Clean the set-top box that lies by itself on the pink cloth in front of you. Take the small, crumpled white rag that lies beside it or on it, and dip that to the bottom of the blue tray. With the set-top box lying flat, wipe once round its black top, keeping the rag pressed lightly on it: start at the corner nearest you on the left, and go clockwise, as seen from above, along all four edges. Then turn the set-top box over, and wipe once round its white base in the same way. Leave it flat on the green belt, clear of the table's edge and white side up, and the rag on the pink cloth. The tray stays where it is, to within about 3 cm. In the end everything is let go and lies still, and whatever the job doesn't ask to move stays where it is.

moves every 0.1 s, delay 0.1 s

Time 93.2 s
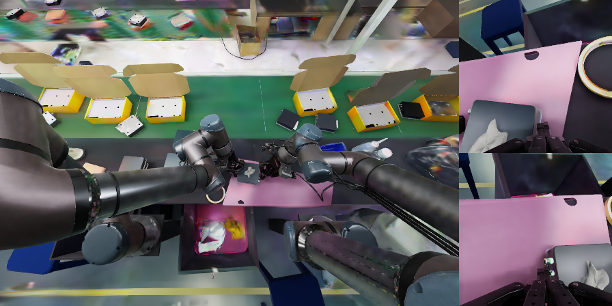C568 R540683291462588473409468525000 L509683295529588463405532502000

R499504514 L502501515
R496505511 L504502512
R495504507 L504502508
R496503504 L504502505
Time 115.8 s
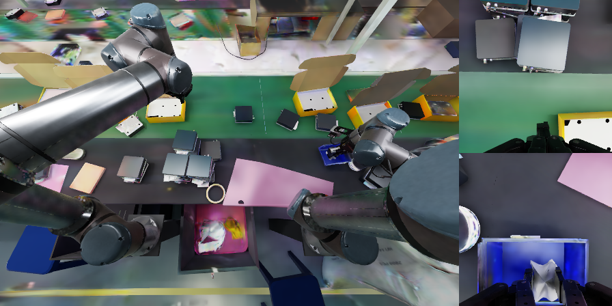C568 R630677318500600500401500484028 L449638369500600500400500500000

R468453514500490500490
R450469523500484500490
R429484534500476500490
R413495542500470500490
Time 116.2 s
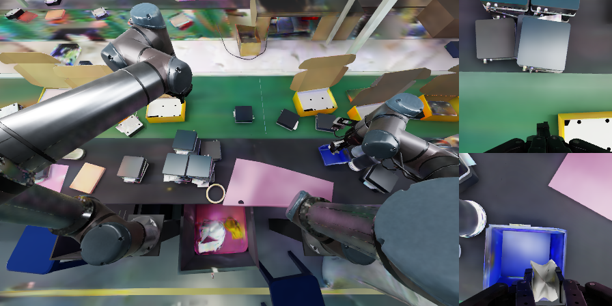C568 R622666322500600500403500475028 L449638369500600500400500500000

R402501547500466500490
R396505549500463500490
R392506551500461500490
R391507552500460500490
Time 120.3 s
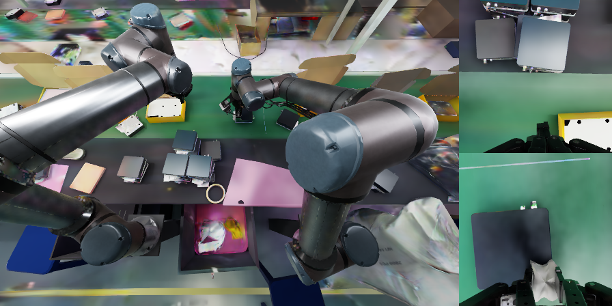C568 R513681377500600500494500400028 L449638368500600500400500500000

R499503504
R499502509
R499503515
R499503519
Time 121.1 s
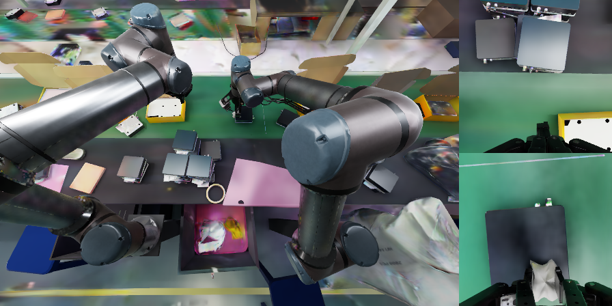C568 R512682383500600500494500400028 L449638368500600500400500500000

R500504524
R500503525
R500503520
R500503520
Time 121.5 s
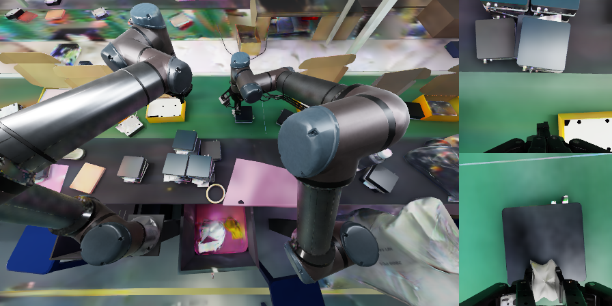C568 R512682389500600500494500400028 L449638368500600500400500500000

R500503521
R500502522
R501502518
R505503513
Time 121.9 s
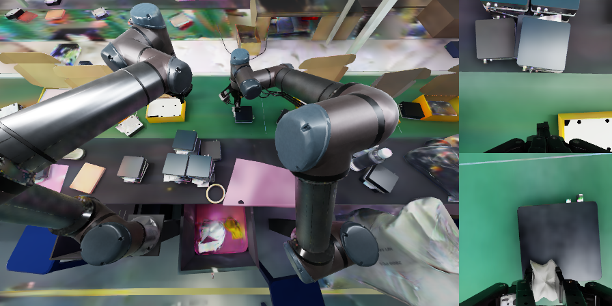C568 R512682394500600500494500400028 L449638368500600500400500500000

R510504508
R515503505
R520503503
R524503502
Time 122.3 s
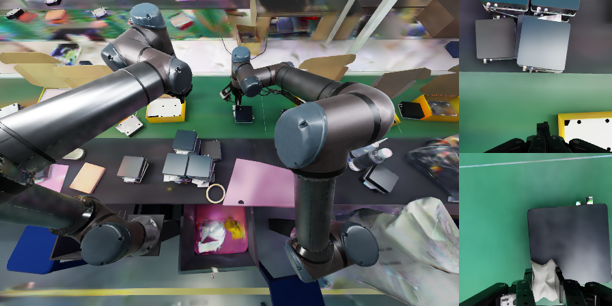C568 R514682396499600500495500400028 L449638368500600500400500500000

R525503501
R526503501
R526503500
R527503500
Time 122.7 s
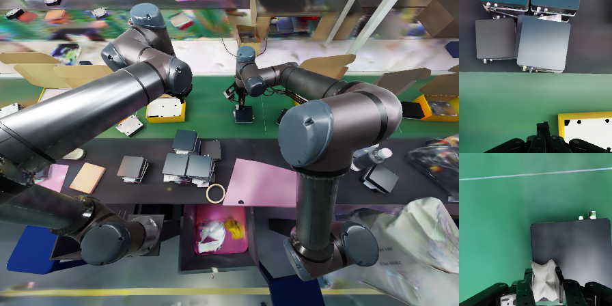C568 R519682396499600500495500400028 L449638368500600500400500500000

R528503500
R522503500
R523503500
R523502500
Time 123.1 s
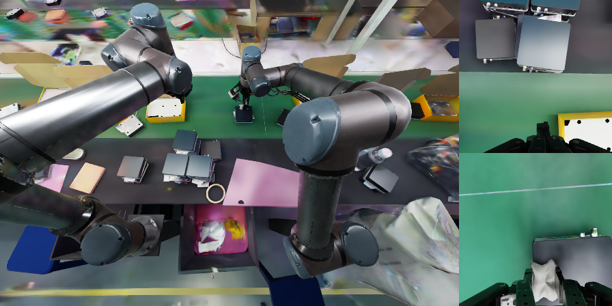C568 R524682396499600500495500400028 L449638368500600500400500500000

R525502500
R521502500
R516502495
R510503491
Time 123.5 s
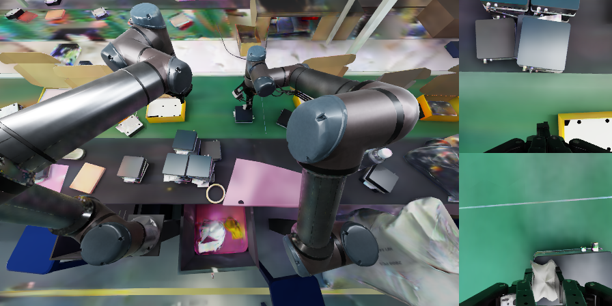C568 R529682396499600500495500400028 L449638368500600500400500500000

R506502485
R504502480
R502502476
R502503476
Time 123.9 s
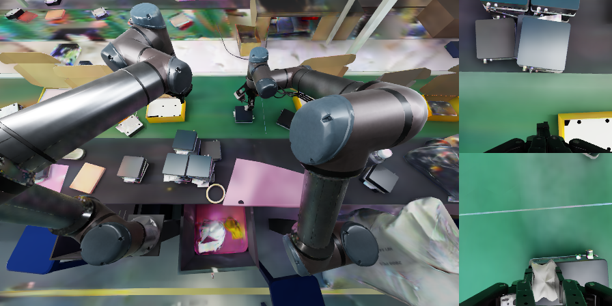C568 R531682393500600501494501400028 L449638368500600500400500500000

R501503475
R500503474
R500502474
R500502473
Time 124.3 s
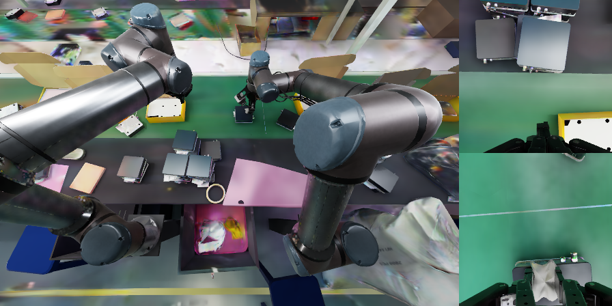C568 R531682388500600501494501400028 L449638368500600500400500500000

R500502478
R500502478
R500502478
R500502476
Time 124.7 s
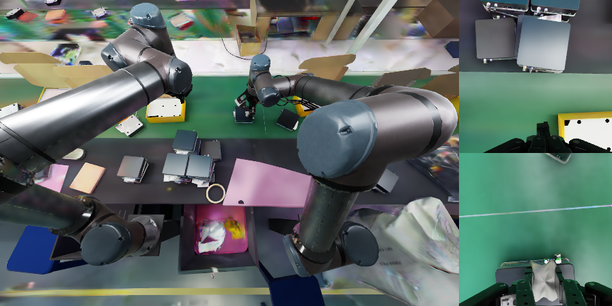C568 R531682383500600501494500400028 L449638368500600500400500500000

R500502480
R495502485
R491501490
R485502493
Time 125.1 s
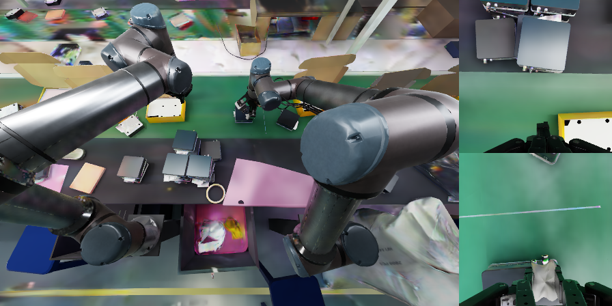C568 R531682379500600500494500400028 L449638368500600500400500500000

R480501495
R477501496
R477501498
R482502499
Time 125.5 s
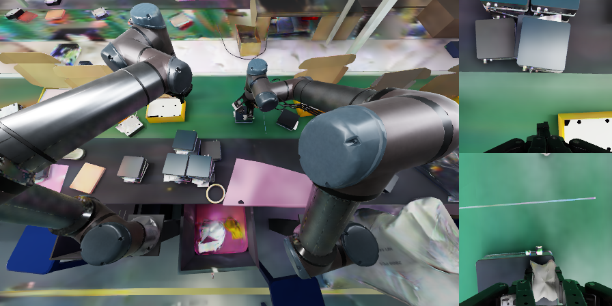C568 R527682378500600500494500400028 L449638368500600500400500500000

R483502499
R484503499
R484504499
R484504499
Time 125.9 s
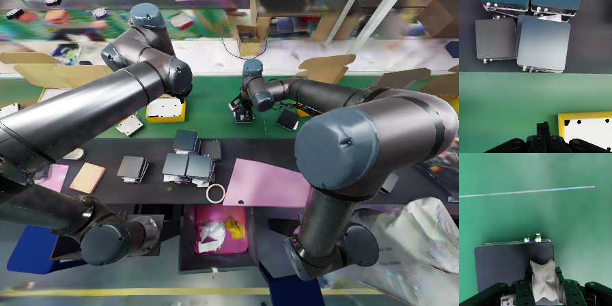C568 R523682378500600500494500400028 L449638368500600500400500500000

R485504498
R485504498
R486504498
R487504498
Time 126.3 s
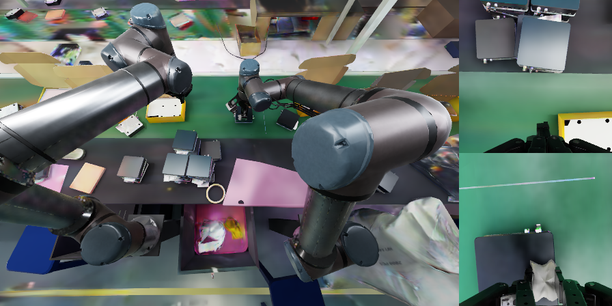C568 R520682378500600501494501400028 L449638369500600500400500500000

R488503497
R489503497
R490503497
R490503497
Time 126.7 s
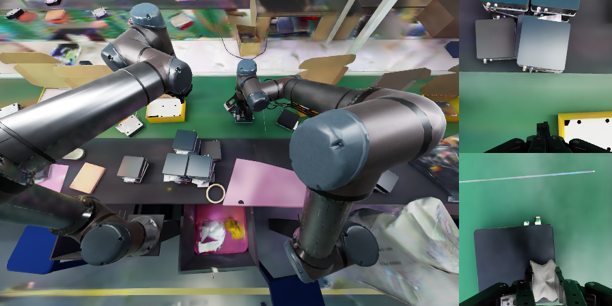C568 R518682378500600501494501400028 L449638369500600500400500500000

R491503498
R492503498
R492503498
R493503498
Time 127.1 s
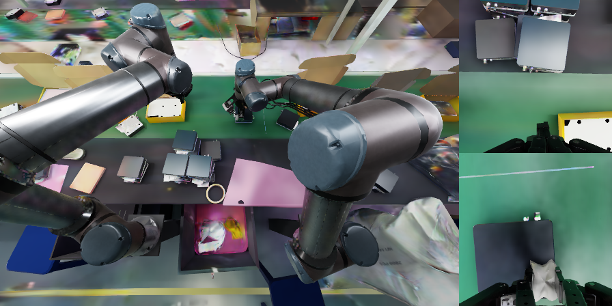C568 R516682378500600501494501400028 L449638369500600500400500500000

R493503498
R493503498
R493502498
R493502498
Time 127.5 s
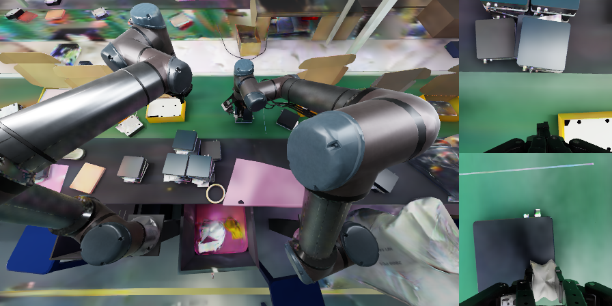C568 R515682378500600501494501400028 L449638369500600500400500500000

R493502498
R494502498
R494503498
R494503498
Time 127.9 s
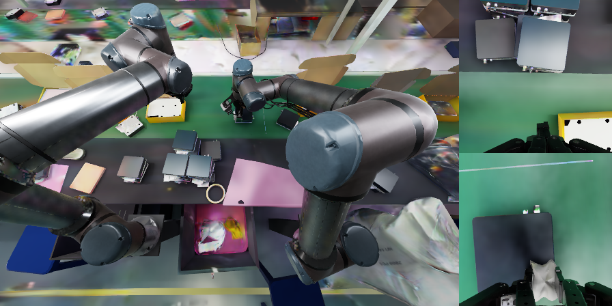C568 R514682378500600500494500400028 L449638369500600500400500500000

R495503498
R496503498
R497503498
R498502499
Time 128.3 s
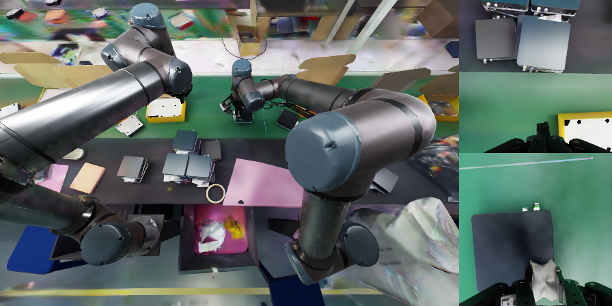C568 R513682377500600500494500400028 L449638369500600500400500500000

R500500500
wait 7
R500492499
R500483497500501500490
R502480482500505500490
R503477468501510500490
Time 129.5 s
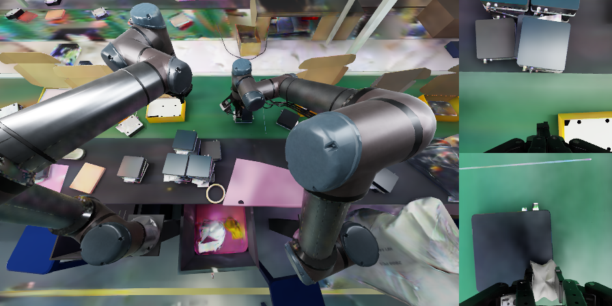C568 R513680377500600500494500400028 L449638369500600500400500500000

R506483441501518500490
R508489418500525500490
R510494400501530500490
R512497388500534500490
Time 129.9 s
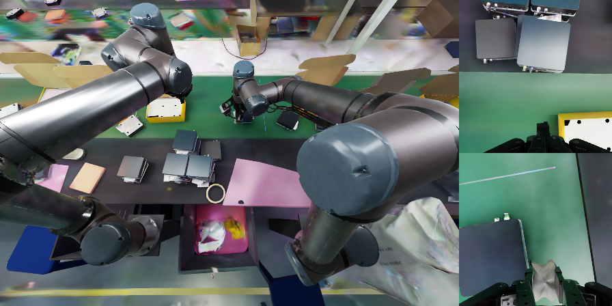C568 R515677363500600500478500402028 L449638369500600500400500500000

R513499381500536500490
R514499378500537500490
R514500377500538500490
R514500377500538500490
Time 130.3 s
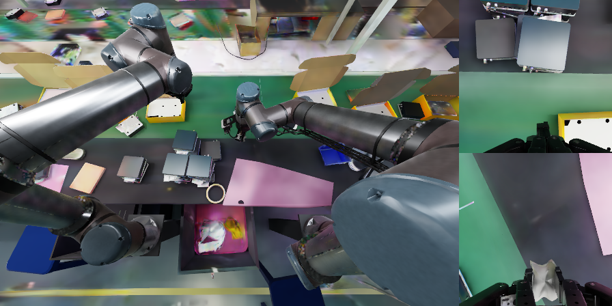C568 R518676335500600500450500413028 L449638369500600500400500500000

R513502388500534500490
R512504399500530500490
R509517425500522500490
R506531447500516500490
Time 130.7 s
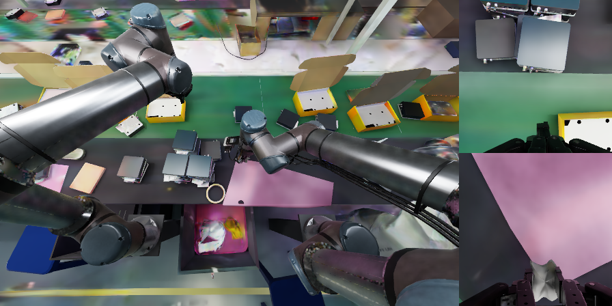C568 R520677308500600500429500430028 L449638369500600500400500500000

R504536468501509500490
R502537482501505500490
R501528490
R501518495
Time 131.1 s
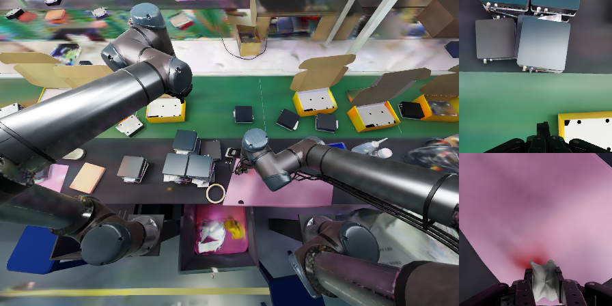C568 R521685301500600500423500436028 L449638369500600500400500500000

R500510497
R500505498
R500503498
R500501498
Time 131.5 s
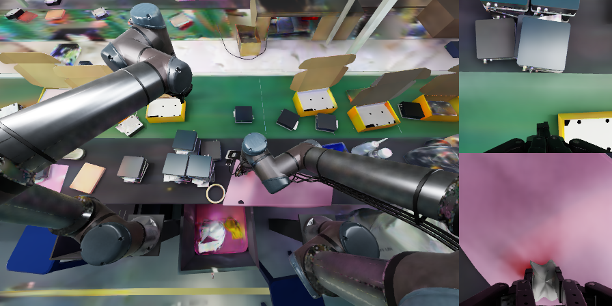C568 R521687301500600501423501436028 L449638369500600500400500500000

hold
hold
hold
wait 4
R500500500499500500518 L503502501
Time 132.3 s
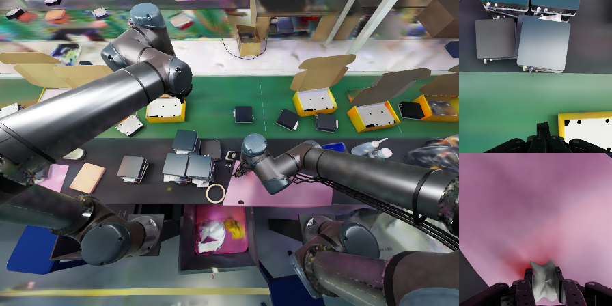C568 R521688300500600501423501436028 L449638369500600500400500500000

R500500500499500500518 L505504503499500499500
R500499500499500500518 L511508506498501497500
R500499501500500500518 L517511510497501496500
R500491501500500500512 L525516515496501494500
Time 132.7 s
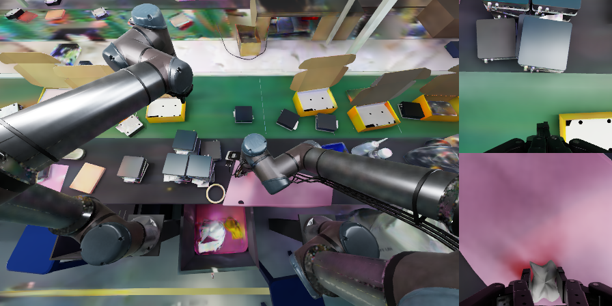C568 R521688300500600500423500436046 L450639369501600499400501500000

R500483502 L531520520495501493500
R501465507500501501500 L537524524493501491500
R502450511 L542527527492501490500
R506452530497504502500 L545529528492502490500
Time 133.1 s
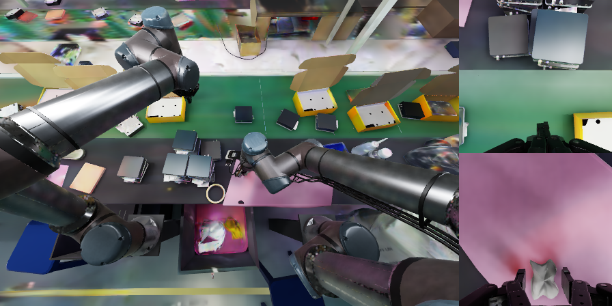C568 R521683301500600500423500436046 L458644374507600494400507501000

R509457547494507504500 L546530529492502489500
R514471573490511506500 L547531530492502489500
R518482593488515507500 L547531530492502489500
R521490609486517508500 L547531530491501489500
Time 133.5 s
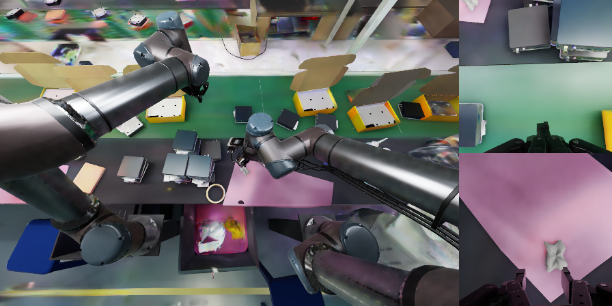C568 R524674313497600494419494442046 L469651381516598487401516502000

R524495618484518509500 L547531530491501489500
R525498623484519509500 L547532530491501489500
R526499626483520510500 L547532530491502489500
R526500627483520510500 L547532530491502489500
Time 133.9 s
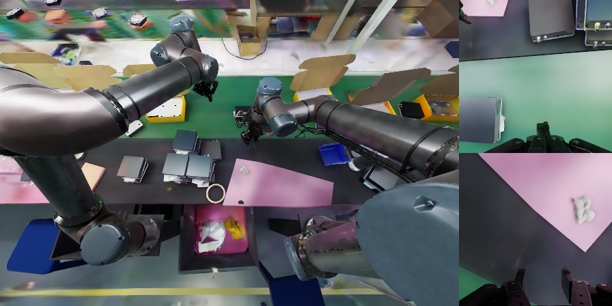C568 R529673341488598482412481456046 L481659388525595479403525501000

R527500628483520510500 L547532530491502489500
R527501627483520510500 L546531529492502490500
R527501626483520509500 L544530528492501490500
R525501616485518509500 L539526524493501491500
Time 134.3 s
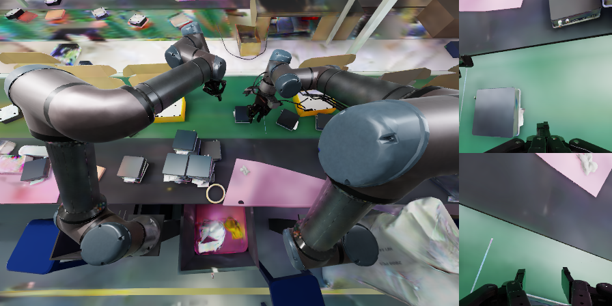C568 R535673372476593472408469475046 L492666395532590472406534500000

R522501606486517508500 L535523521494501492500
R518500584489513506500 L527518517495501494500
R514500565492510505500 L520514513496501495500
R510500542495507503500 L513510508497500497500
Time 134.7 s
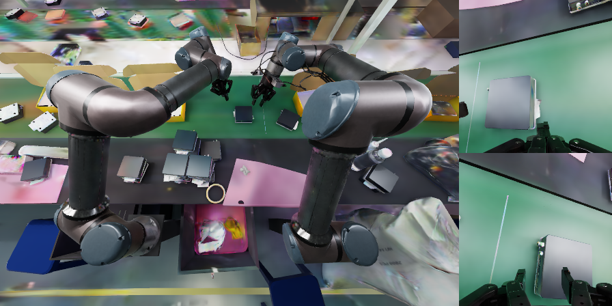C568 R540673395466588465408461490046 L500671399538587468408539499000

R506500525497504502500 L507506505
R504500514498502501500 L503504503
R502499507 L501502502
R502499504
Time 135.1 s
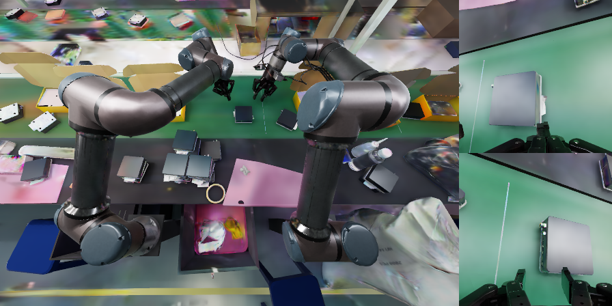C568 R541673401464586464409460494046 L502672400539586466409541499000

R501499502
hold
hold
hold
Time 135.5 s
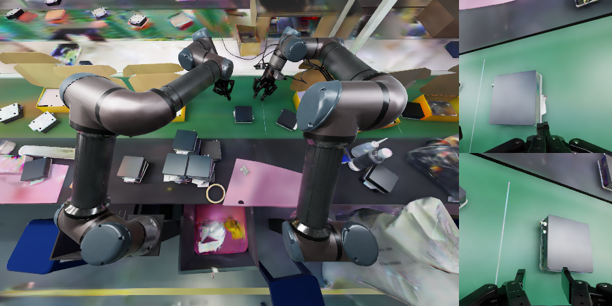C568 R541673402464586464409459495046 L502672401539586466409541499000

hold
hold
R500503493500500500460 L501503493
R500507486500501500460 L502507487500501500500
R500514471500501500460 L504515472501502500500
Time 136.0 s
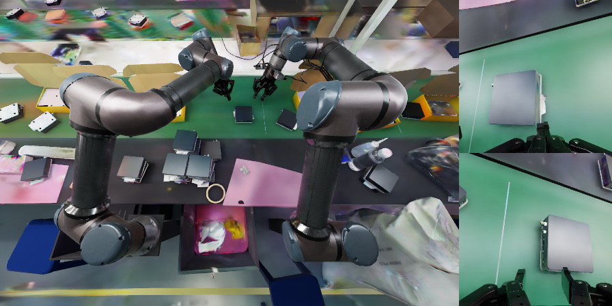C568 R541674401464586464409459495045 L501674400539586466409541498000

R500520459 L507520459501503500500
R498531460500502500471 L509531461
R496539466501501500486 L510540466
R492538477501501500495 L512538477
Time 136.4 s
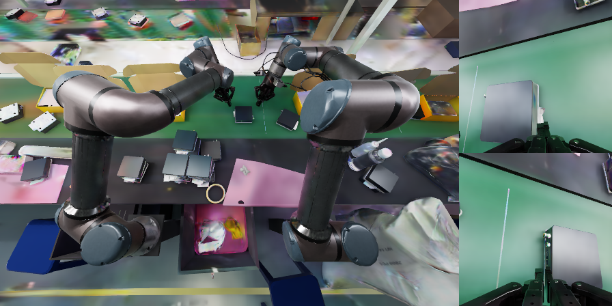C568 R541679393463586464409459496005 L503680392538586466409541500000

R488534486501501500495 L514533486
R486523492 L515523492
R486515495 L514517495
R489510497 L511509497
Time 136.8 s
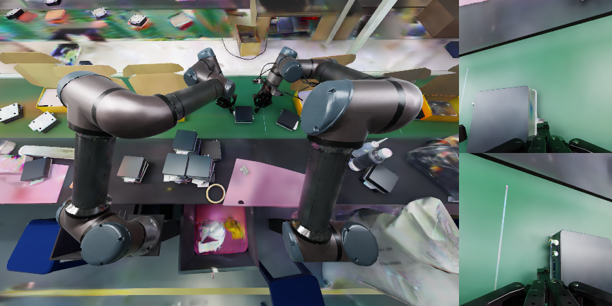C568 R539687390463586465409459496000 L506687389538586466409541501000

R492505498 L508505498
R495503499 L505502499
R497502499 L504501499
R498501499 L502500499
